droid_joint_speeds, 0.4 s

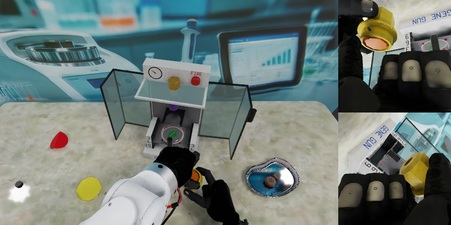R joints -101 -54 45 -90 -24 -16 -50, 366 -87 114, 45 89 0, -89 45 0, 43, tips -43 -95 214, -42 -161 211, -15 -109 143, -2 -110 132, 8 -111 124. L joints 88 -77 -45 -121 88 19 -50, 363 -76 173, 7 -53 -84, 100 7 4, 44, tips -34 100 211, -35 165 210, -10 112 139, 3 112 130, 13 114 120. Camera 74 -14 715, 70 0 -72, -1 -100 0

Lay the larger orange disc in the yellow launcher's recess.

[0.00, 0.00, 0.00, 0.00, 0.00, 0.00, 0.00, 0.72, 0.000, 0.000, 0.000, 0.000, 0.000, 0.000, 0.000, 0.000, 0.000, 0.000, 0.000, 0.000, 0.000, 0.000, 0.000, -0.01, 0.02, -0.02, -0.08, 0.00, 0.00, -0.08, 0.49, 0.000, 0.000, 0.000, 0.000, 0.000, 0.000, 0.000, 0.000, 0.000, 0.000, 0.000, 0.000, 0.000, 0.000, 0.000]
